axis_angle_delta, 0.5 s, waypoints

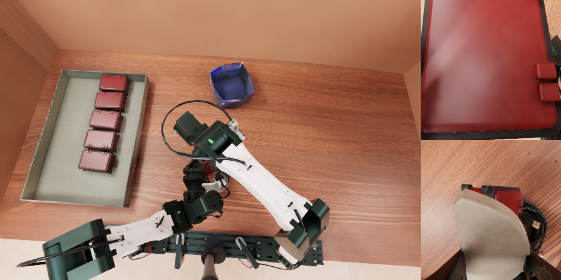R 277 9 195, 24 -9 -97, -71 -70 -11, 45. L 254 59 111, 92 -1 -40, -39 -26 -88, 72. Camera 74 20 893, 33 1 -94, 7 -100 1

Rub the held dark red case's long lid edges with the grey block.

right position: 2.2 -2.7 -2.1; rotation: -0.09 0.18 -0.98 5.0; gripper: 0.0
left position: 0.0 0.1 -0.1; rotation: 0.95 -0.12 -0.29 1.1; gripper: 3.1
